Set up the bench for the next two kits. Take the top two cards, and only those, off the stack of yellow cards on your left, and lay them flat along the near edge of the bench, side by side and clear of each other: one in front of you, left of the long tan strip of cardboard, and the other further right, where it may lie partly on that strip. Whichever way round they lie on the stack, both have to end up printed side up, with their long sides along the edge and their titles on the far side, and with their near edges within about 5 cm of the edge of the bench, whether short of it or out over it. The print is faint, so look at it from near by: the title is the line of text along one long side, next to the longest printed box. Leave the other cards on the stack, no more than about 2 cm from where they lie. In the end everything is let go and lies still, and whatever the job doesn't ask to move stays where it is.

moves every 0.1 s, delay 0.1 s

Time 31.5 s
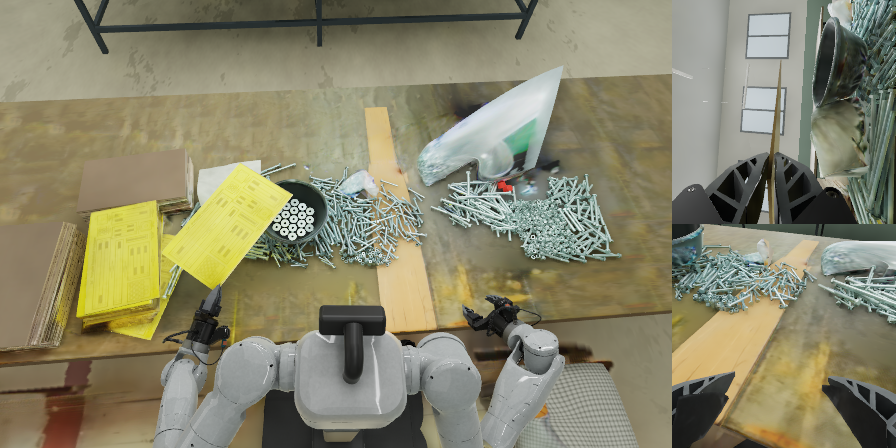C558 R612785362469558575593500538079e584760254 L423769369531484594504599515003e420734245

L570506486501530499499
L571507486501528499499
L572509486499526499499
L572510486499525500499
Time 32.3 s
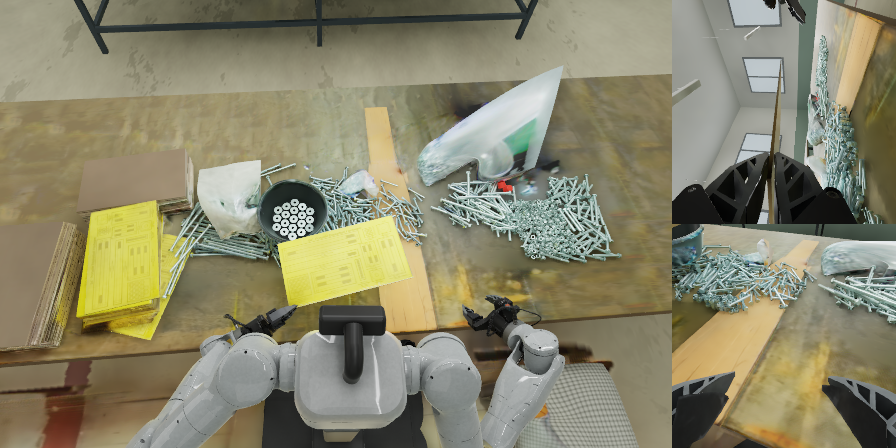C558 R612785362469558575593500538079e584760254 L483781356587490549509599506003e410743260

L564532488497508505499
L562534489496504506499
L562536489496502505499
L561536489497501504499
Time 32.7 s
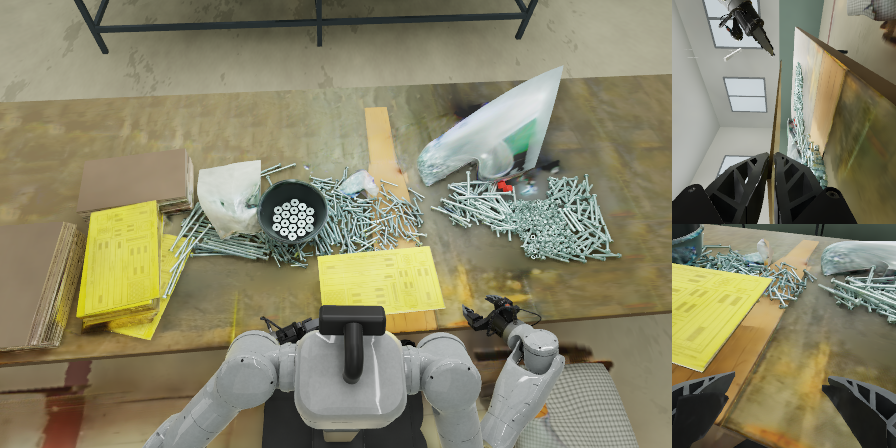C558 R612785362469558575593500538079e584760254 L505794351591500543500600501003e416752263

L559534489e531529507
L557531489e531527510
L549529490500502498499
L542527491
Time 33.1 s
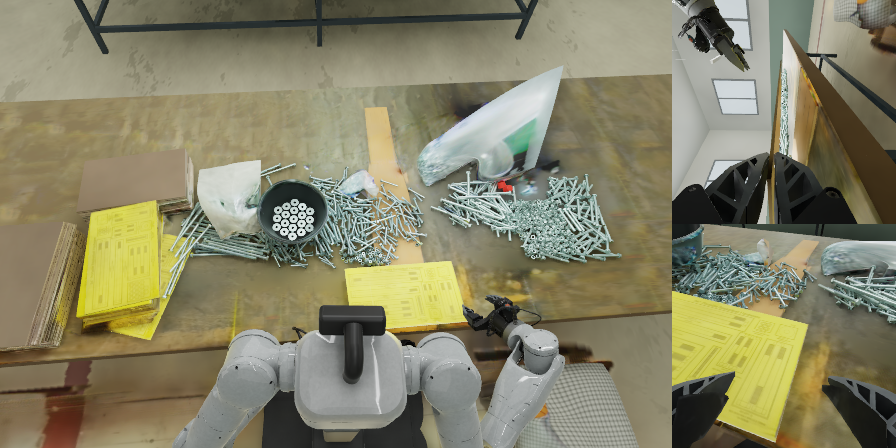C558 R612785362469558575593500538079e584760254 L530809347591503542498600499003e430764265

L528526495501500498499
L520523496
L510519498
L506512499
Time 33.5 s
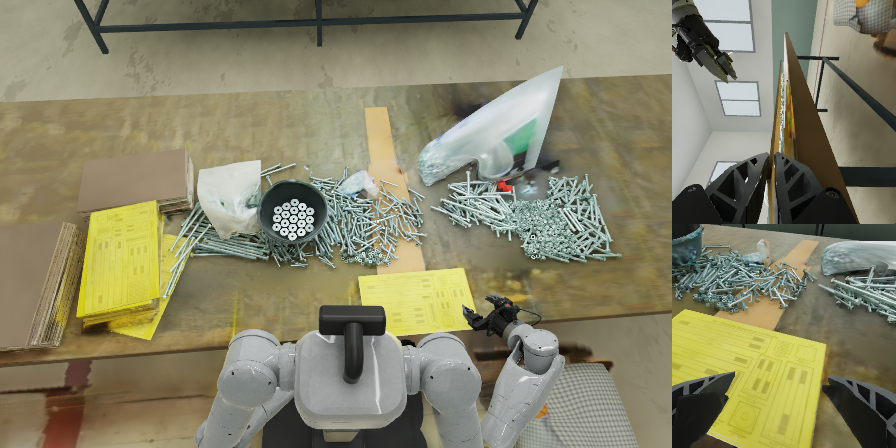C558 R612785362469558575593500538079e584760254 L538818345591501542499600500003e437770269

L502505500
L502501500
L502499499
L502499499
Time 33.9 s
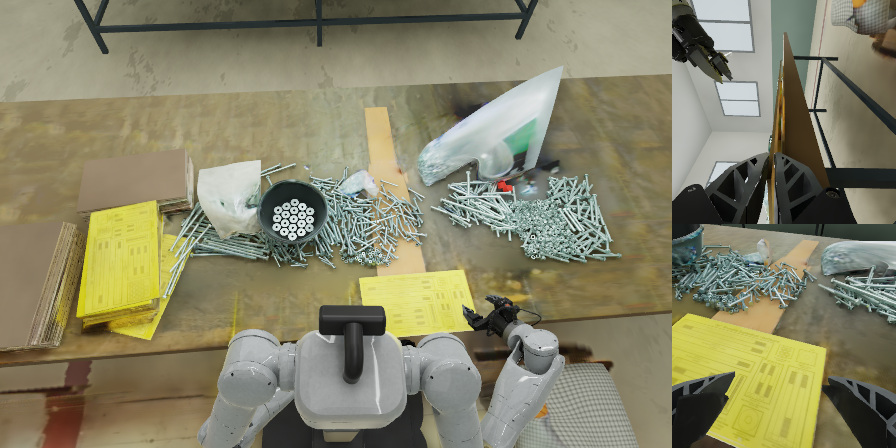C558 R612785362469558575593500538079e584760254 L538820345591501542499600500003e438771270

L502499499
L502499499
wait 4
L500500500500500499518
L499500500500500499518
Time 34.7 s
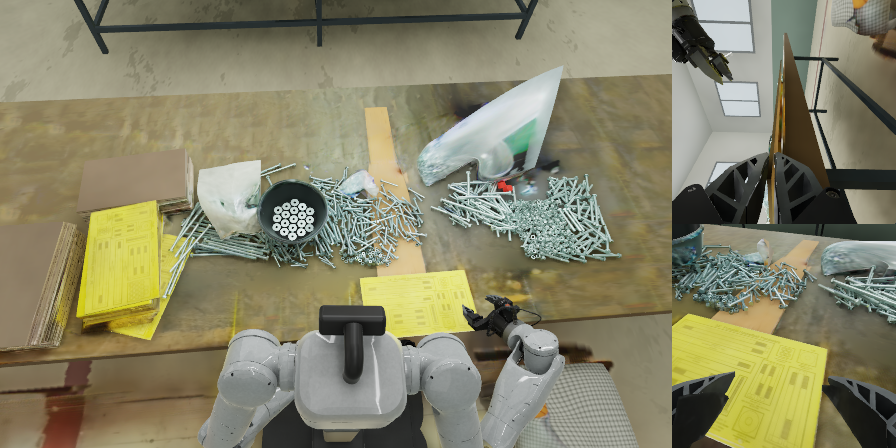C558 R612785362469558575593500538079e584760254 L539820345591500542500600500005e438771270

L496501499500500500514
L493501498
L479498495
L466495493
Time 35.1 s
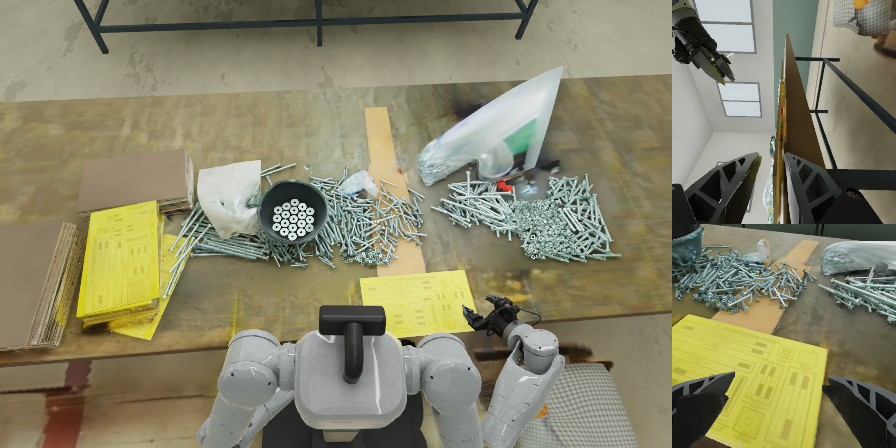C558 R612785362469558575593500538079e584760254 L537819344591500542500600500020e436769269

L452477491
L444459491
L442449498500496501500
L445447504500492501500
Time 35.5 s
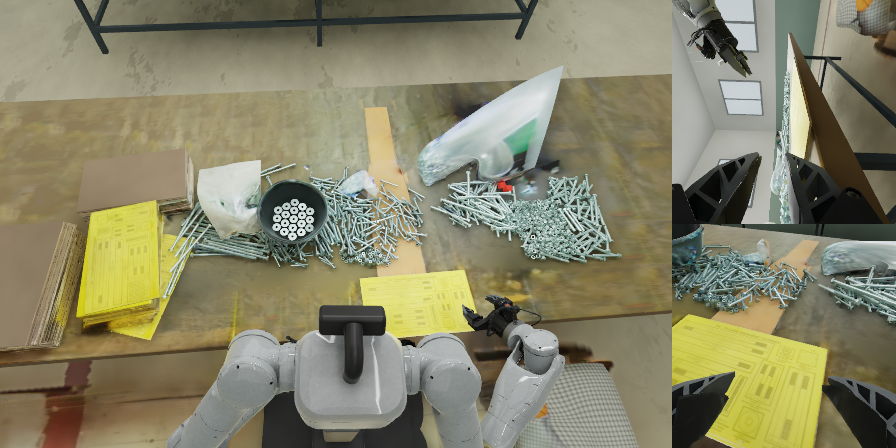C558 R612785362469558575593500538079e584760254 L515805342590500544500600499020e421756262

L438458509501484500500
L430471513500477500500
L425485515499473501500e493458476
L423489517499471501500e501466477
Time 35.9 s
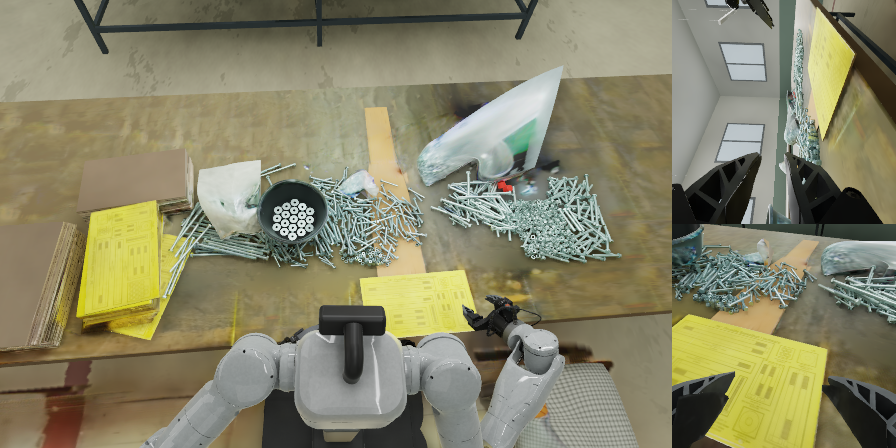C558 R612785362469558575593500538079e584760254 L491792348576499565501600500020e414740254

L423495518499470501500
L423496518500468501500
L421497518500466501500
L421498518500465500500
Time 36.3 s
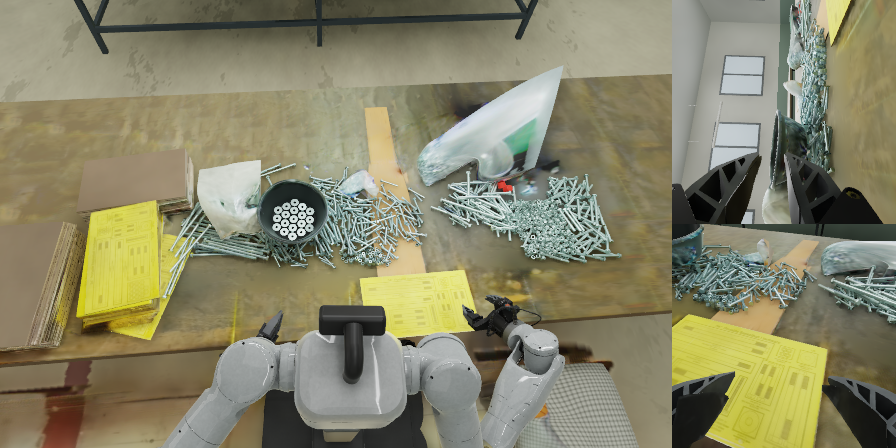C558 R612785362469558575593500538079e584760254 L460789356539500592500600500020e419732245

L422498517500463500500
L422498517501461501500
L425498515501460500500
L429498514501459500500
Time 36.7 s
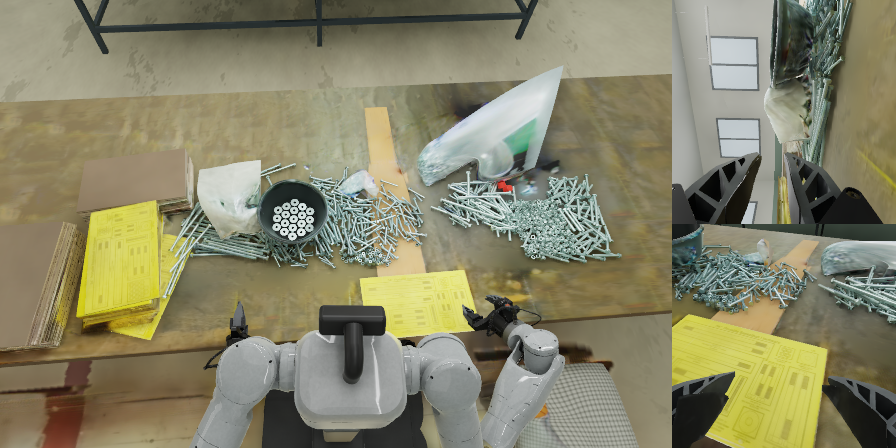C558 R612785362469558575593500538079e584760254 L424790364478502598500600498020e435741240

L431498514502459500500
L433498514503460500500
L432500517502462500500
L430499520502463500500
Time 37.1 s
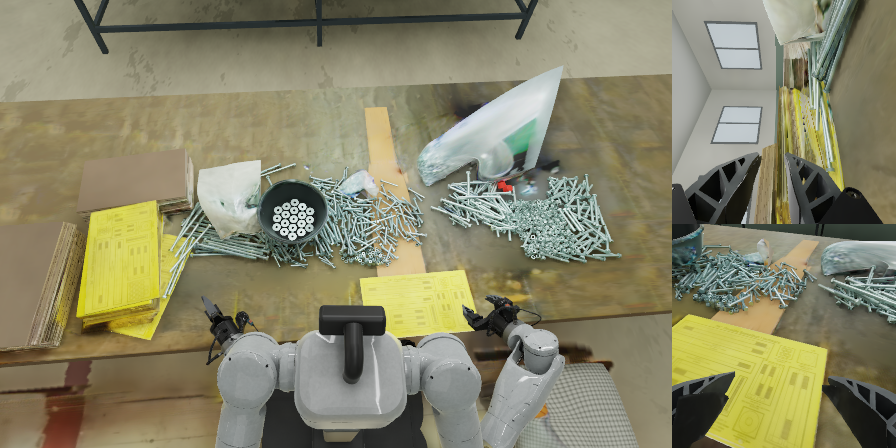C558 R612785362469558575593500538079e584760254 L395791368428502569500600498020e448759251

L439497521503471500500
L450497520502479500500e512534559
L466498513501488501500e515521541
L477499507501492500500
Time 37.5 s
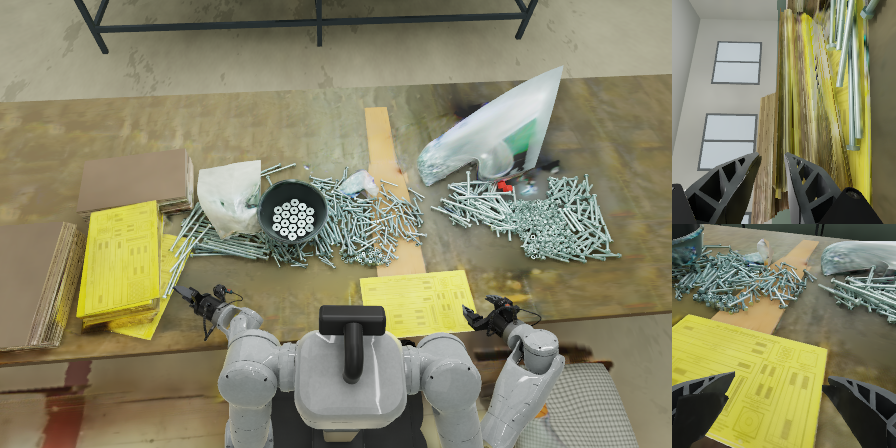C558 R612785362469558575593500538079e584760254 L375790375410500543500600500020e452774270

L489501503500497500500
L496499502e504502505
Le505501502
L498501499
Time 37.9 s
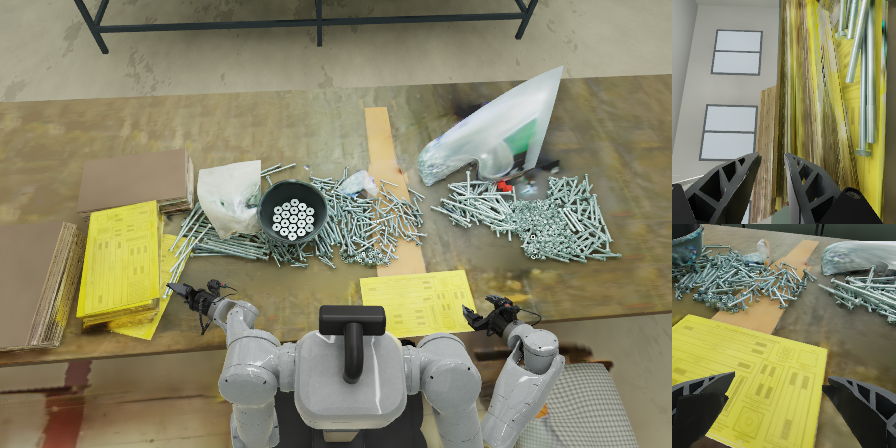C558 R612785362469558575593500538079e584760254 L373790376409500541500600500020e454776275

hold
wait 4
L496500502
L492500503
L484499506e505504513
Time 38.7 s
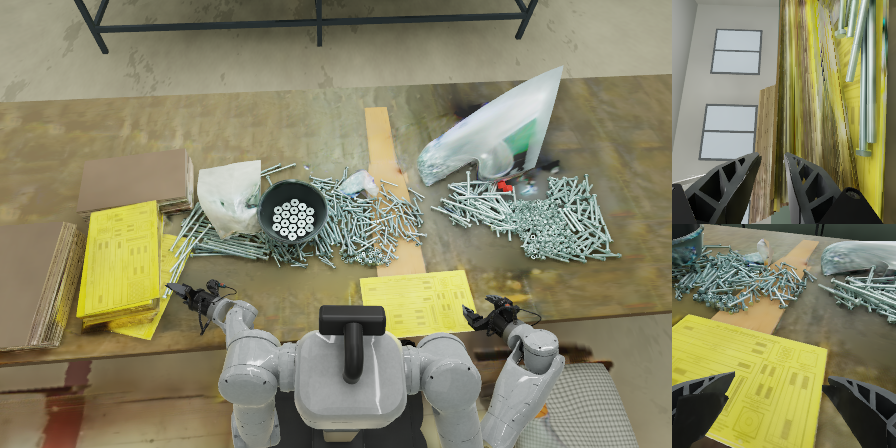C558 R612785362469558575593500538079e584760254 L371791377409500541500600500020e455776276

L479500509e505506518
L480501506
L483500506
L489500504500499500488
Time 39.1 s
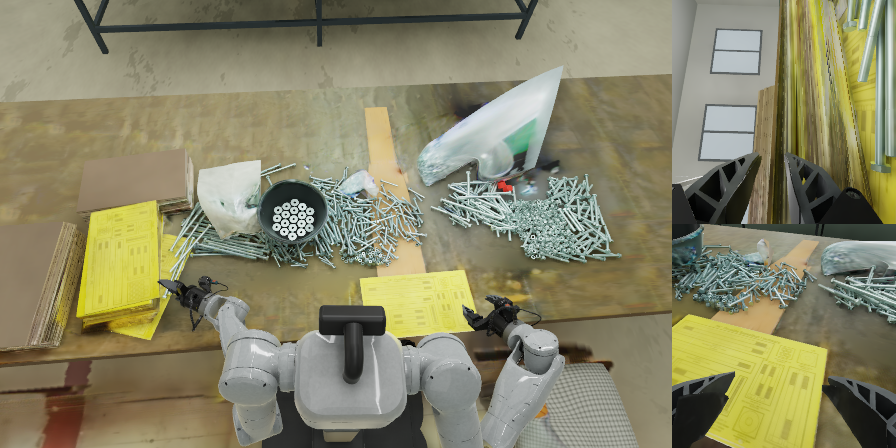C558 R612785362469558575593500538079e584760254 L364791380409500541500600500020e455778281

L494499502500499500488e505502508
L498500501500500500486e507502505
L499501499500500500494
hold
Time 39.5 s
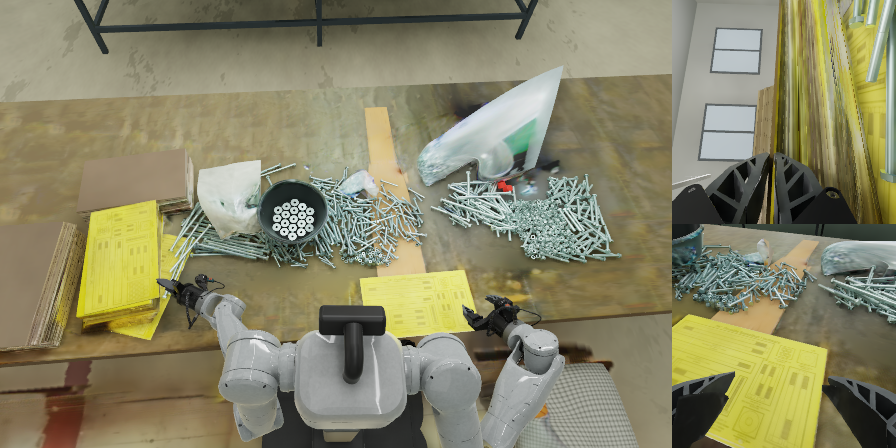C558 R612785362469558575593500538079e584760254 L362790381409500541500600500003e455778283

hold
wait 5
L500490500
L500480500
L500463501
